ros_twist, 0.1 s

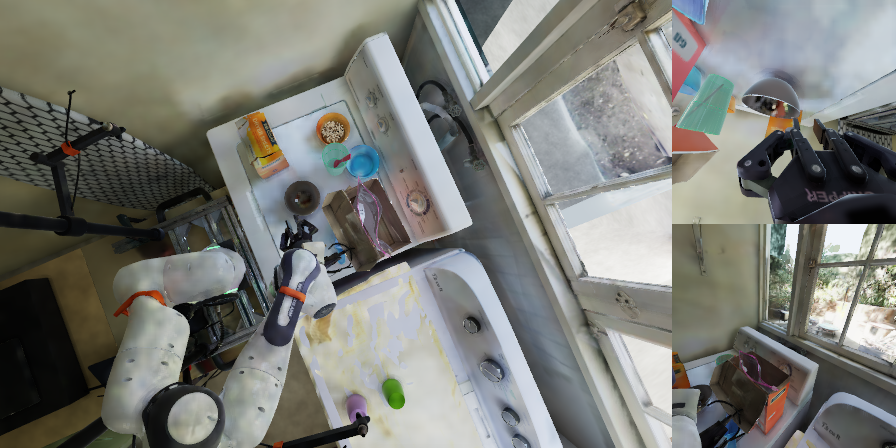R 264 60 100, -2 82 -58, -97 -16 -19, 29. Camera 358 -79 1171, 3 7 -100, 92 -40 0

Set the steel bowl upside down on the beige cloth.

twist: {linear: {x: -0.002, y: 0.090, z: -0.060}, angular: {x: 0.00, y: 0.00, z: 0.00}}
gripper: {position: 0.030}
